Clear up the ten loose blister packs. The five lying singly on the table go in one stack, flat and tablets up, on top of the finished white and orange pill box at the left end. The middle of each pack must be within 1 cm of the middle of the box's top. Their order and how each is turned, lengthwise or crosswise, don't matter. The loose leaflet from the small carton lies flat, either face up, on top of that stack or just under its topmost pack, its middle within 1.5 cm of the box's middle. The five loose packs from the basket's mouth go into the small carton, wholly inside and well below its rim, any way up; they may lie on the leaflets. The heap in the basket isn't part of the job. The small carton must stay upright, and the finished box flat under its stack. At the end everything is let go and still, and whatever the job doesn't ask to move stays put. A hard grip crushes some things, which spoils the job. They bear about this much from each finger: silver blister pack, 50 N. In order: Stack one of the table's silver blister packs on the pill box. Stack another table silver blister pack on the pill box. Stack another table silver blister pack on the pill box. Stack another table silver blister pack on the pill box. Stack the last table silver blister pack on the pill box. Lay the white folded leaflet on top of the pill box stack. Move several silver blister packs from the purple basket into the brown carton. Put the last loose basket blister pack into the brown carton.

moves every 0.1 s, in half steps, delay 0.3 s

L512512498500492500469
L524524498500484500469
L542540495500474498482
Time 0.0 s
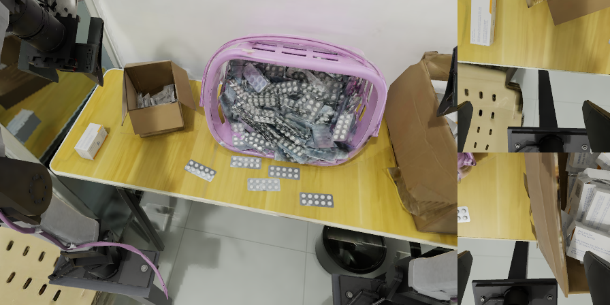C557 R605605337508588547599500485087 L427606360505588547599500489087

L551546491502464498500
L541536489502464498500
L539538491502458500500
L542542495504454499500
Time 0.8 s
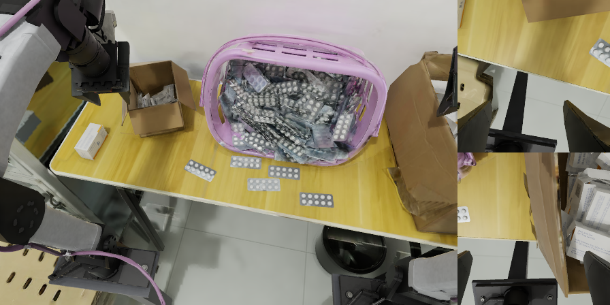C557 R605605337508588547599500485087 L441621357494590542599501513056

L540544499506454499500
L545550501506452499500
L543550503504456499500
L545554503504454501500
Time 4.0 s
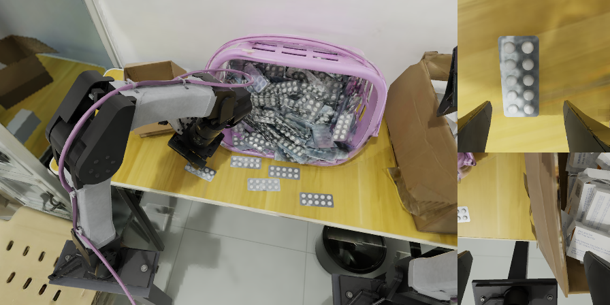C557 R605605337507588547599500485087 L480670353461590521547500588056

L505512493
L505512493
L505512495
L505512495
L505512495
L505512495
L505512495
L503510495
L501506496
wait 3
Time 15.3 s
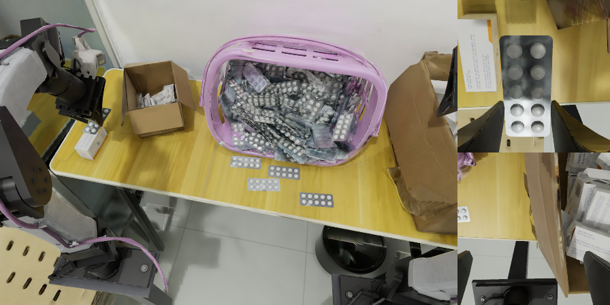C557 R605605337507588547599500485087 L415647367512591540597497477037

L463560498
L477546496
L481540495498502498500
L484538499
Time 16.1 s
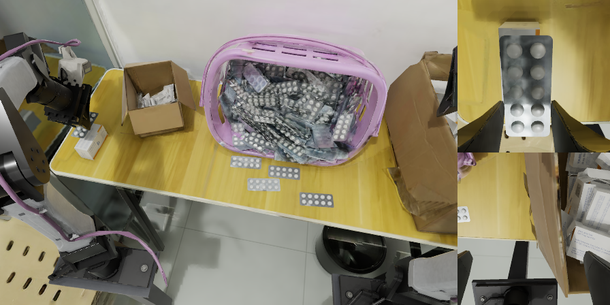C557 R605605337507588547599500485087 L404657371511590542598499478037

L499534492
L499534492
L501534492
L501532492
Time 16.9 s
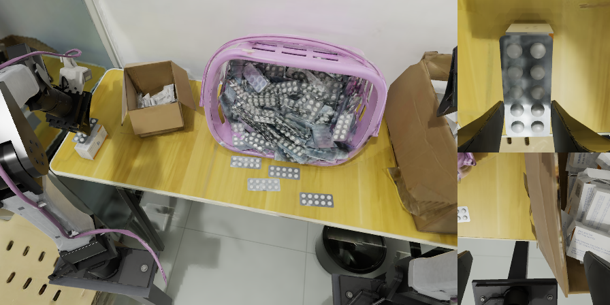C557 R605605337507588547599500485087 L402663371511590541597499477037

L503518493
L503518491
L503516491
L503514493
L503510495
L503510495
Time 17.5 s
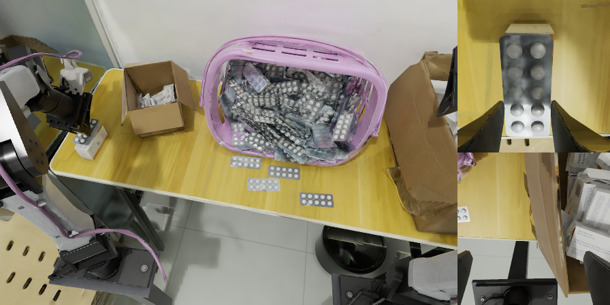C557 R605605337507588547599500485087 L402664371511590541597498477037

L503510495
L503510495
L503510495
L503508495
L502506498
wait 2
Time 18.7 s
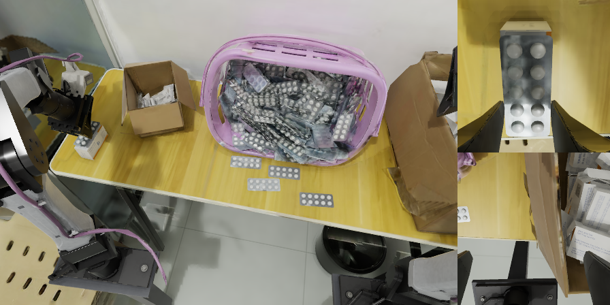C557 R605605337507588547599500485087 L402665370512591540597497477042

hold
hold
L505462507505502503500
L513428516509502505500
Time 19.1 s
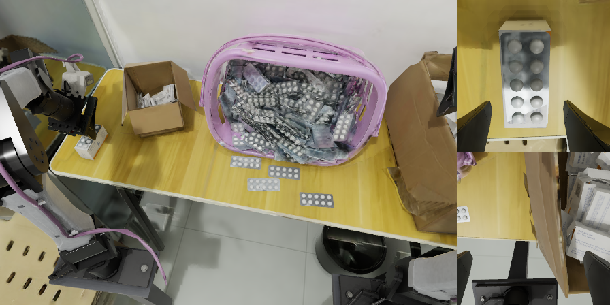C557 R605605337507588547599500485087 L402665370512591540597497477057

L526406512511502506500
L533388513515500508500
L554412495511506506500
L566442483507508503500
L577466473500512502500
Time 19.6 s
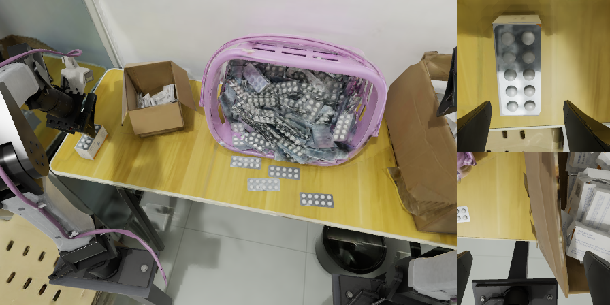C557 R605605337507588547599500485087 L405660369513591539597496476057

L558482472498508500500
L560494472498512500500
L568498470498518500500
L586496469500524500500
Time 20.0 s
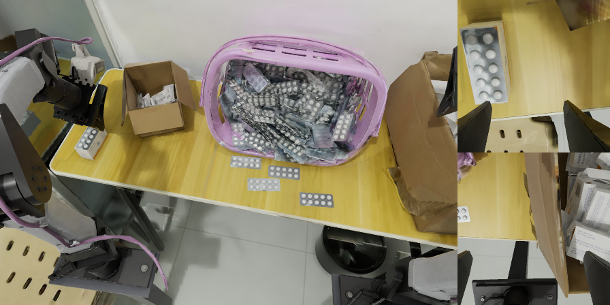C557 R605605337507588547599500485087 L416651366517590541594498467057

L561492478502518502500
L561492478502518500500
L569494476502520500500
L587496473502526500500
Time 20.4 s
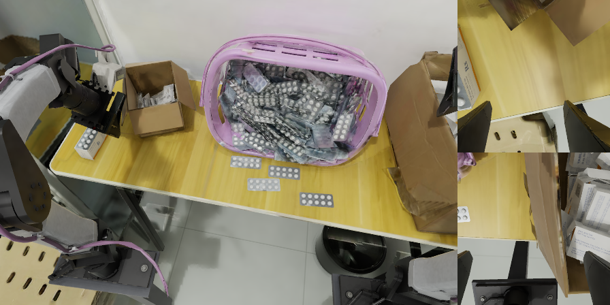C557 R605605337507588547599500485087 L427652363522590538589497455057

L562494480504518499500
L560494482504516499500
L568494481506520497500
L585496476504526497500
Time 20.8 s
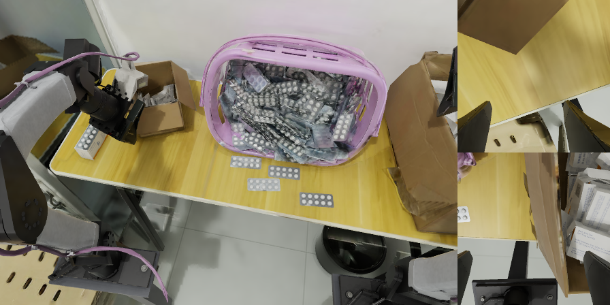C557 R605605337507588547599500485087 L438653359527590534582497443057

L562492482504516497500
L562492482504516497500
L569494478504518497500
L585496474504526497500
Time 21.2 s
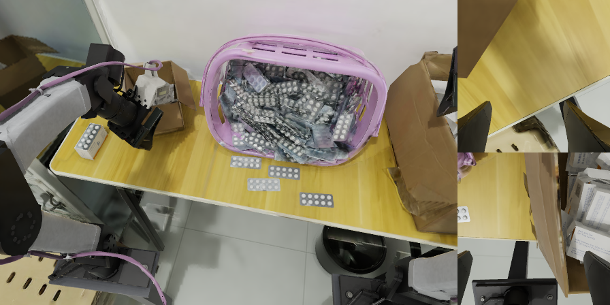C557 R605605337507588547599500485087 L449654356532590530573496432057

L560494480504516497500
L558496480504516497500
L567498479504518497500
L585498474502524498500
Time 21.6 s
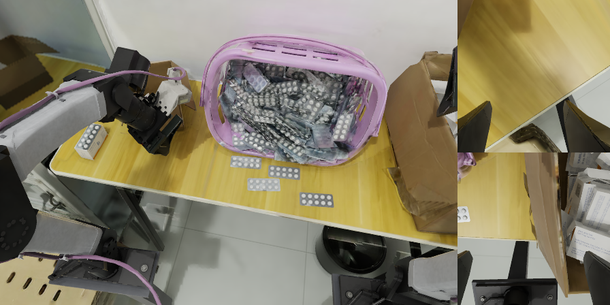C557 R605605337507588547599500485087 L461654353537589527563497423057

L560500480500516500500
L558502482500516500500
L568496485504518497500
L586494482504524497500
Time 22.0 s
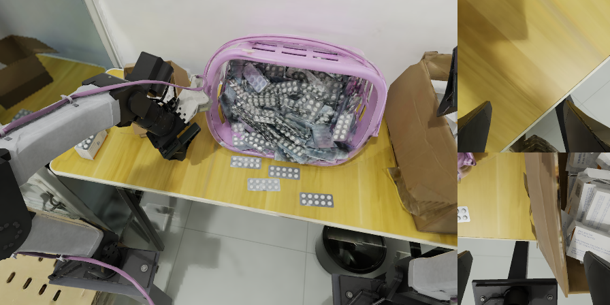C557 R605605337507588547599500485087 L472655349542588522552496415057

L563492490504516497500
L566486493506516497500
L578482493505520495500
L595482488505526495500
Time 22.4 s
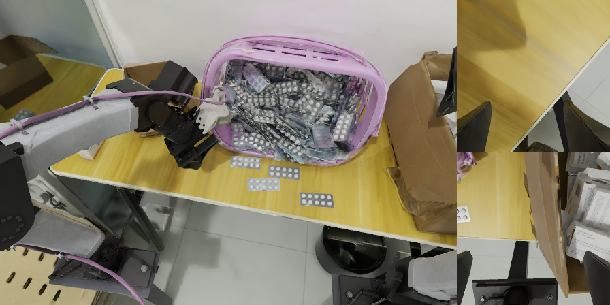C557 R605605337507588547599500485087 L481658345544588515541495409057

L570484494505518495500
L572484494505518495500
L582484493505522495500
L599486488505530493500
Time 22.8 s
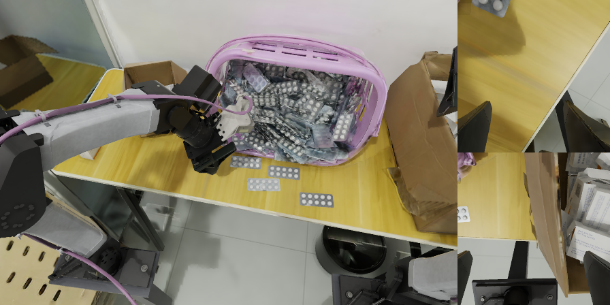C557 R605605337507588547599500485087 L492659343546588510529496404057

L574486492505522493500
L574486492505522493500
L584484492507526493500
L597488488507532493500
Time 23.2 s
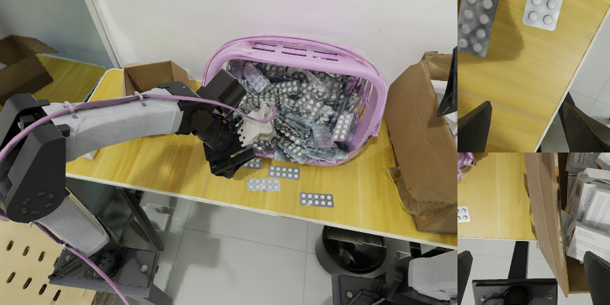C557 R605605337507588547599500485087 L503660341548588504517495402057

L573488490505524495500
L556500495505518493500
L548508498505514493500
L546516496503514495500
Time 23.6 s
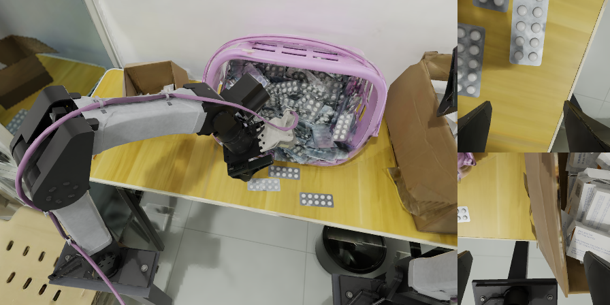C557 R605605337507588547599500485087 L514661339549587499505496400057

L539514493502512498500
L532508497503510495500
L528500499505506493500
L522502498503506495500
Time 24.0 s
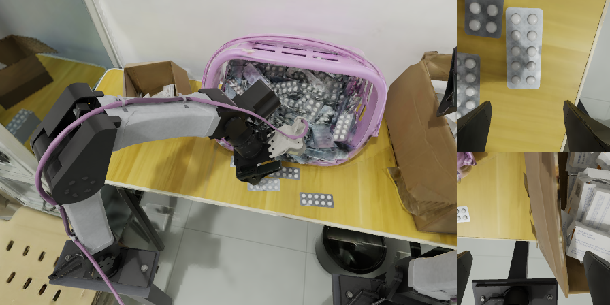C557 R605605337507588547599500485087 L517666339548587496500496400057

L513510494
L511516492
L509518492
L506520489
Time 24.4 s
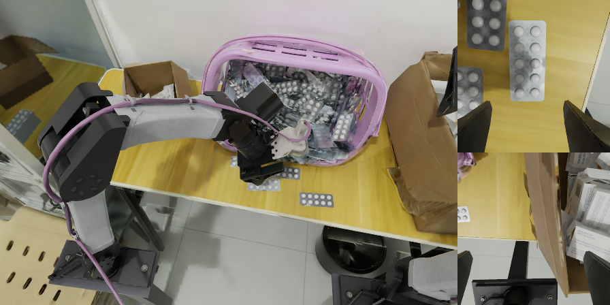C557 R605605337507588547599500485087 L520666340551586497498498400057

L504516489
L504512489
L506506489
L506506489
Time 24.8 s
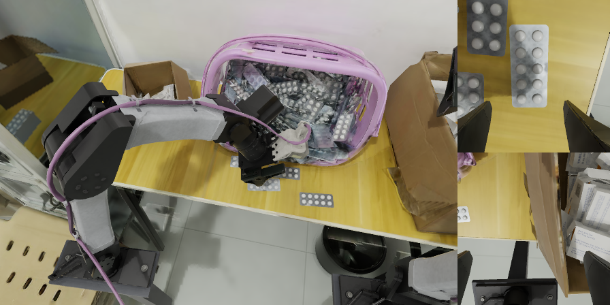C557 R605605337507588547599500485087 L520668340551586497498498400057

L506504489
L506504489
L504506489
L506506489
L506506489
L506504489
L506504489
L506504489
L506504489
L506504489
L505504491
L503502495
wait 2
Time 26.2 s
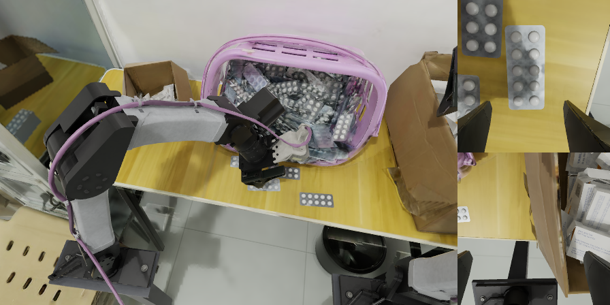C557 R605605337507588547599500485087 L521669339551586496497498400057

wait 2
L502506500
L502512502500498500500
L500514502
L498518498
L498518500500496502500
L498516500
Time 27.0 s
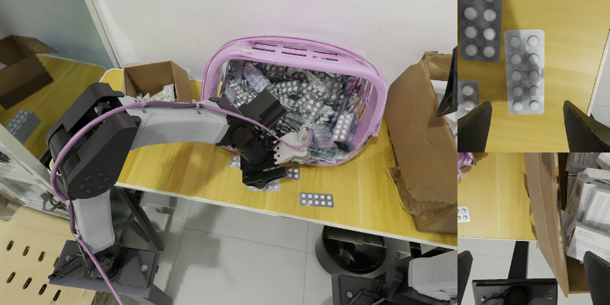C557 R605605337507588547599500485087 L521671339551586496496498400057

L496518501500494502500
L496520503500494502500
L494518503500494502500
L494520503498494502500
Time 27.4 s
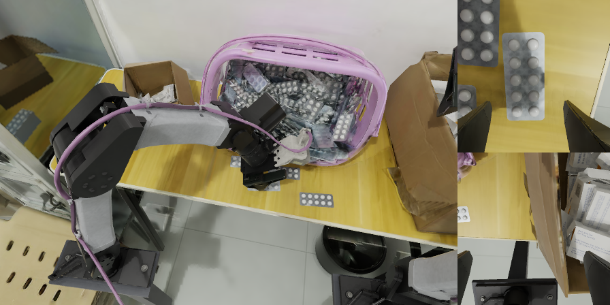C557 R605605337507588547599500485087 L522673339552586497496499400057

L494520503498492502500
L494518503498492502500
L492518501499494504500
L494518503501494504500
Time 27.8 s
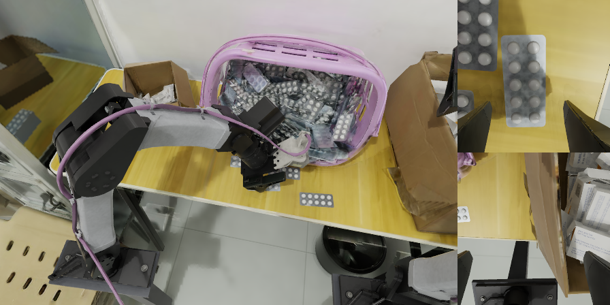C557 R605605337507588547599500485087 L522675339552585497496499400057

L494518503500494502500
L494520503500494502500
L492520503501494504500
L492518503499494504500
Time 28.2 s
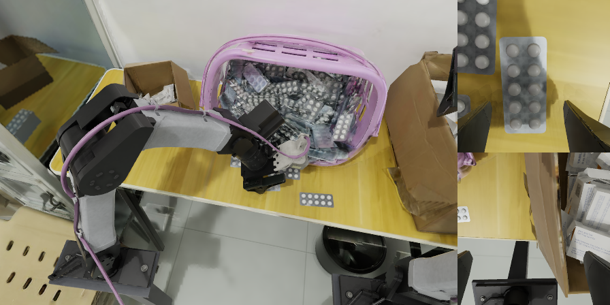C557 R605605337507588547599500485087 L522678339552585497496499400057

L492518503499494504500
L494520503500494502500
L500500500500500500500
L500500500500500500500
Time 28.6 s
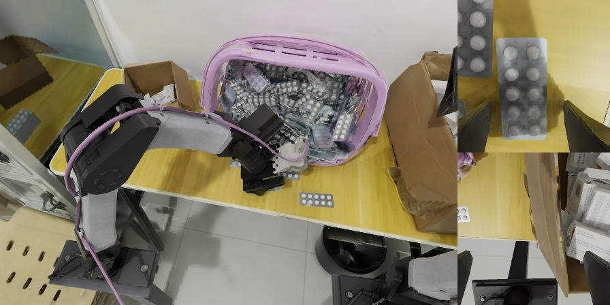C557 R605605337507588547599500485087 L522680339552586497496498400057

hold
hold
L498500500500500500473
L498500500500500500473
